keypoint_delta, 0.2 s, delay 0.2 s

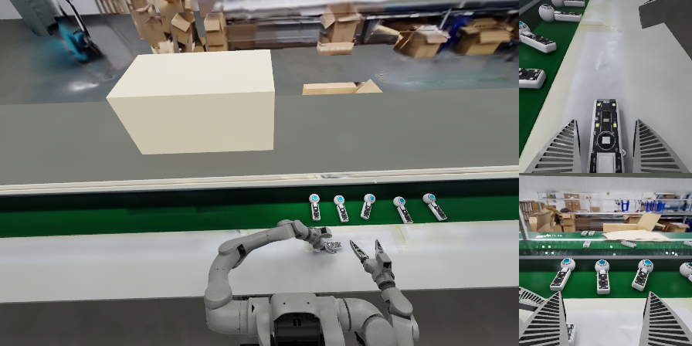R 499 1110 434, 0 36 93, 100 0 1, 119. L 372 1233 470, 71 71 4, 5 0 -100, 82. Camera 1270, -2 78 63, 100 3 0

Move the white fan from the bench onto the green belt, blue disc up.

R500500500 L472460499500501496499500505
